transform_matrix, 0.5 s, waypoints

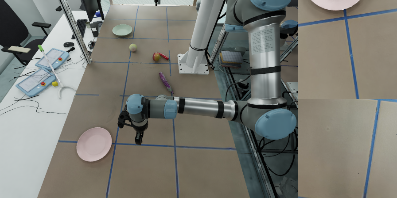R 352 -745 211, -6 1 -100, 12 -99 -2, 87. L 419 808 225, -3 1 -100, -16 -99 -1, 88. Camera 369 1114 1016, 2 -56 -83, -100 -3 0
right matrix: 0.990 0.124 -0.061 0.352 0.125 -0.992 0.015 -0.745 -0.058 -0.022 -0.998 0.211; gripper: 0.087
left matrix: 0.987 -0.161 -0.028 0.419 -0.161 -0.987 0.011 0.808 -0.030 -0.007 -1.000 0.225; gripper: 0.088

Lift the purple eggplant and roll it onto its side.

left matrix: 0.939 -0.338 -0.063 0.437 -0.331 -0.938 0.102 0.729 -0.093 -0.075 -0.993 0.192
